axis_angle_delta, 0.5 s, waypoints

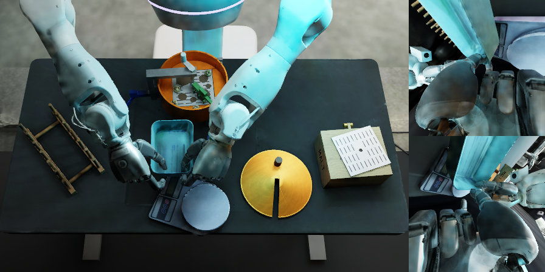R 590 -96 143, -5 54 -84, -98 13 14, 23, tips -46 -80 198, -43 -112 198, -24 -78 97, -3 -79 92, 16 -86 82. L 582 -47 115, -1 -60 -80, 97 19 -16, 0, tips -37 93 187, -39 101 187, -24 80 99, -4 81 93, 15 86 83. Camera 988 7 1223, -43 1 -91, 2 100 0

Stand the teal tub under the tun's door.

right position: -11.1 1.0 4.9; rotation: 0.28 -0.02 0.96 17.4; gripper: 3.1; thumb: -0.1 0.1 0.0; index: -0.1 -0.2 0.1
left position: 0.0 3.6 3.5; rotation: -0.99 0.03 -0.10 0.5; thumb: 0.0 -0.1 0.0; index: 0.0 0.1 0.0
